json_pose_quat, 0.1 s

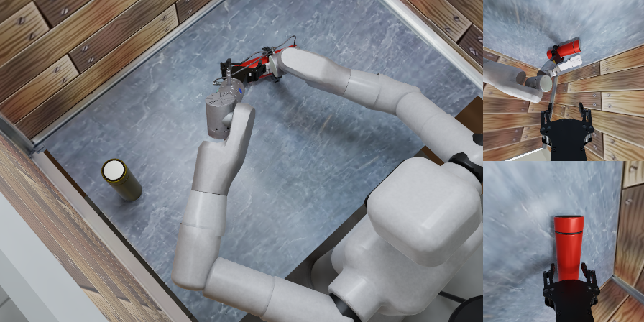R 594 -246 63, 39 -21 -90, 82 -37 44, 69. L 547 -78 360, 39 -69 -61, 80 59 -14, 70. Camera 137 357 1508, 20 -21 -96, -72 -69 0
{"right": {"position": [0.594, -0.246, 0.063], "rotation": [0.199, 0.820, 0.526, 0.107], "gripper": 0.069}, "left": {"position": [0.547, -0.078, 0.360], "rotation": [0.360, 0.376, 0.815, -0.255], "gripper": 0.070}}

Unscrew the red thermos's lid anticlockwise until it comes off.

{"right": {"position": [0.603, -0.249, 0.050], "rotation": [0.166, 0.827, 0.529, 0.093], "gripper": 0.070}, "left": {"rotation": [0.360, 0.376, 0.815, -0.254]}}
